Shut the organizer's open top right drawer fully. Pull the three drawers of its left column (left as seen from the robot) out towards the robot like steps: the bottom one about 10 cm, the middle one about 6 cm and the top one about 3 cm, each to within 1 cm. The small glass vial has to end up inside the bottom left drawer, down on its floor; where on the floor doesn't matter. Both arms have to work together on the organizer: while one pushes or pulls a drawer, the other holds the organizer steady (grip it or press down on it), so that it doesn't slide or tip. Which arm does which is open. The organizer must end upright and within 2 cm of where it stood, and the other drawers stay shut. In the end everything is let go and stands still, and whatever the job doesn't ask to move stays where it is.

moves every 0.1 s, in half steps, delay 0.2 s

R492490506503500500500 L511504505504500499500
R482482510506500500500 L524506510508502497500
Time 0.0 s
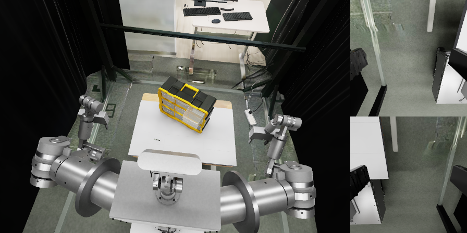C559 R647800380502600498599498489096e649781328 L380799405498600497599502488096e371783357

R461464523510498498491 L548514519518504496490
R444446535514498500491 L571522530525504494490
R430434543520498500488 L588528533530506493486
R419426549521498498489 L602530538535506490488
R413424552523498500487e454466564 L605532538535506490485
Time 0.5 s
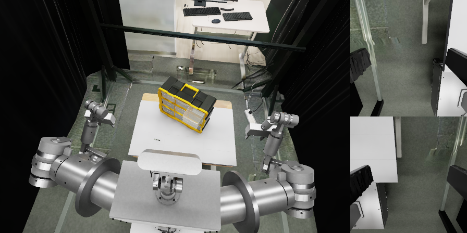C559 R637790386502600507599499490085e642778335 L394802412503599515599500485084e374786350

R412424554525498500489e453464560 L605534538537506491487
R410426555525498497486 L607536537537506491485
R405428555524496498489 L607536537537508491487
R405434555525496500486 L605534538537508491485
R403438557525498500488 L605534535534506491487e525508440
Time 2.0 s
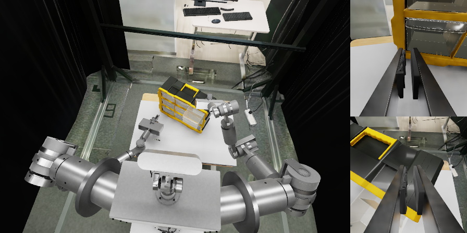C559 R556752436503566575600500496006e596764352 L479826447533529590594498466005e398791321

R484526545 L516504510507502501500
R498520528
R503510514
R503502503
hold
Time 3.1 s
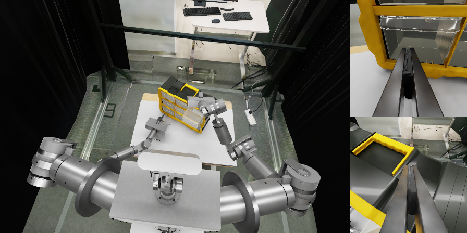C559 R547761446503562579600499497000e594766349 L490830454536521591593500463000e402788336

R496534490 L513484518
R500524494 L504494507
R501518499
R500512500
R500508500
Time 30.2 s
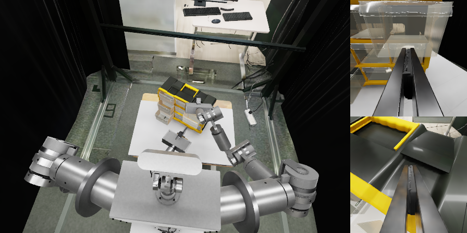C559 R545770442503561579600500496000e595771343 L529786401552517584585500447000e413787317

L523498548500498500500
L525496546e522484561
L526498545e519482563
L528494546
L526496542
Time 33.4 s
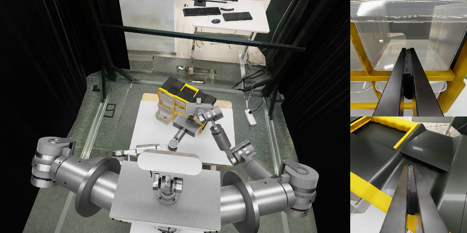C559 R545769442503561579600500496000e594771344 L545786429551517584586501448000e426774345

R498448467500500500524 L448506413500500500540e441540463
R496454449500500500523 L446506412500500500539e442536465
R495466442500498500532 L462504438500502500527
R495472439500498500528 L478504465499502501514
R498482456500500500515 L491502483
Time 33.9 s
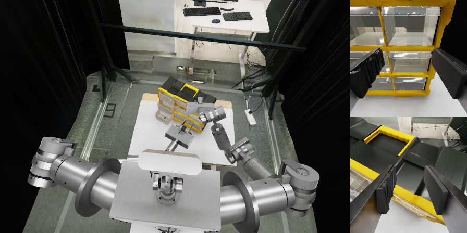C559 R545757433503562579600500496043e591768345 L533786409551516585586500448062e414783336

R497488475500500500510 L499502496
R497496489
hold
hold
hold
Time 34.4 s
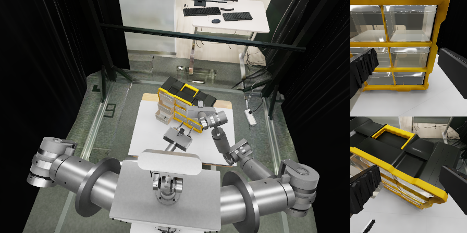C559 R544753425503562578600500496070e588768344 L531786406551517584585501448070e411785334

hold
hold
hold
hold
hold
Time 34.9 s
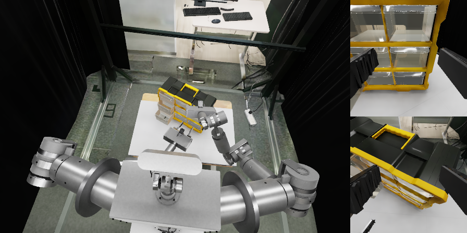C559 R544753425503562578600500496070e588768344 L531786406551517584585501448070e411785334

hold
hold
hold
hold
hold
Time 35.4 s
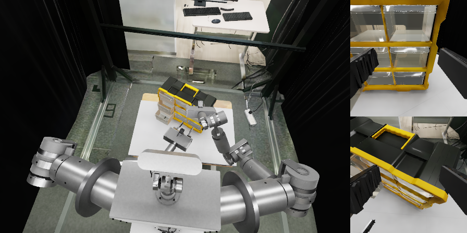C559 R544753425503562578600500496070e588768344 L531786406551517584585501448070e411785334

done
